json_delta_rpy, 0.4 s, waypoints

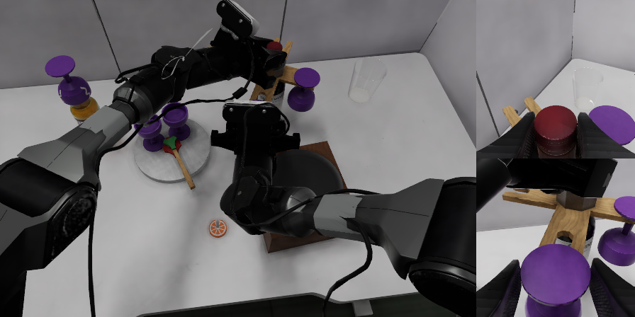R 408 -73 181, 94 -15 -31, -16 -99 1, 49. L 515 -116 226, 47 -81 -34, -86 -50 -1, 30. Camera 17 1 694, 51 -5 -86, -10 -99 0

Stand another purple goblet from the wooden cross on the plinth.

{"right": {"position": {"x": -0.5, "y": -0.9, "z": -0.1}, "rotation": {"roll": 0.2, "pitch": 0.0, "yaw": -0.2}, "grip": 0.40}, "left": {"grip": 0.26}}
